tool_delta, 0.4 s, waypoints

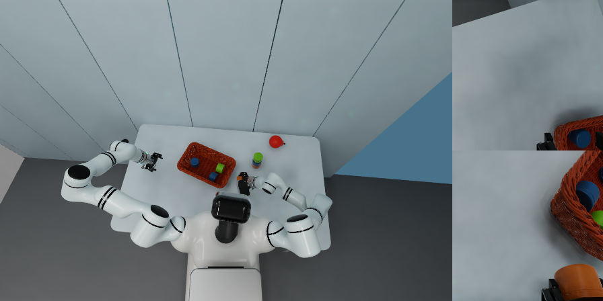R 111 1255 462, -31 88 37, -23 -45 87, 51. L -335 1103 493, 14 95 26, 46 -30 84, 61. Camera 1336, 2 89 46, 100 -2 0

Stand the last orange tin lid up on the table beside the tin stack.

R474515510497482448459 L500500500500500500501
